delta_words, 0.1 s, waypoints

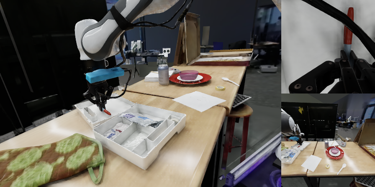R -195 263 580, -1 100 0, -79 -1 -61, 10. Camera 286, -4 35 94, 99 10 0

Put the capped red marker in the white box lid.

R right 2 up 1 near 1 tipaway 0 open 20
